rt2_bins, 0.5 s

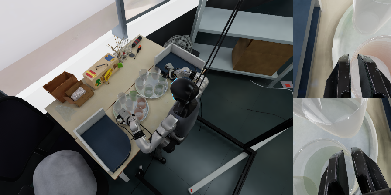R 318 -247 85, 75 11 -66, 11 -99 -3, 9. L 307 236 85, 75 -1 -66, 1 -100 2, 9. Camera -148 498 1164, 34 -39 -85, -76 -65 0

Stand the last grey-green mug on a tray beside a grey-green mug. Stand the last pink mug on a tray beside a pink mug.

0 128 129 128 128 128 128 255 128 128 128 128 128 128 255
